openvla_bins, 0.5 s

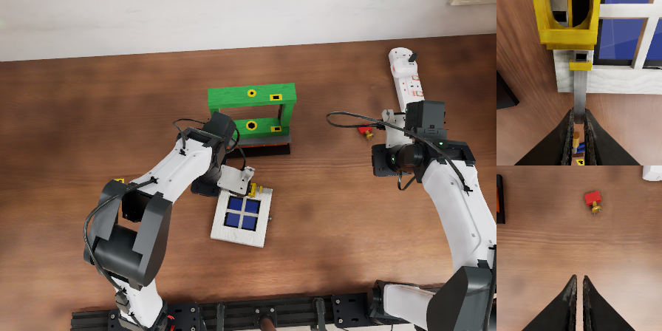R 307 -13 824, -2 1 100, 100 -7 2, 5. L -94 49 911, -4 34 94, -19 92 -34, 10. Camera 909, -1 -36 -93

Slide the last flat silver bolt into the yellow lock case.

128 128 128 128 128 128 12 128 128 128 127 128 128 1
